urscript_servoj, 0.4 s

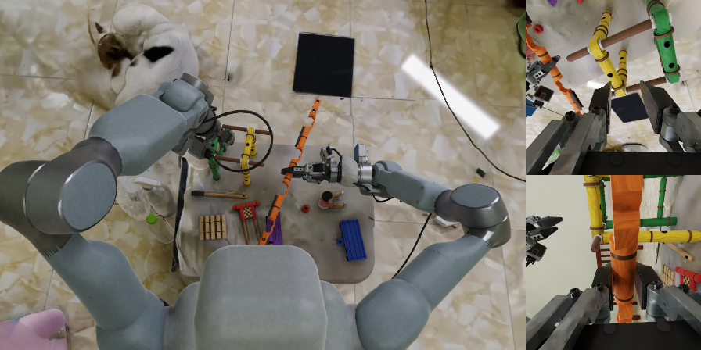R joints 14 41 -98 76 131 -34 -67, 439 -76 137, 5 100 1, 0 1 -100, 20. L joints -89 -80 134 -104 31 -35 -13, 480 81 268, 19 -24 -95, 57 82 -9, 29. Camera -4 -2 1285, 35 -1 -94, -1 -100 0
servoj([0.2428, 0.7073, -1.7115, 1.3214, 2.2825, -0.5856, -1.1756]) # right
rq_move(205) # right
servoj([-1.5603, -1.3956, 2.3300, -1.8161, 0.5476, -0.6091, -0.2306]) # left
rq_move(181) # left

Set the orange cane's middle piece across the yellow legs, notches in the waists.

rq_move(234) # right
servoj([-1.4511, -1.4377, 2.3488, -1.8476, 0.1145, -0.4818, 0.1981]) # left
rq_move(179) # left
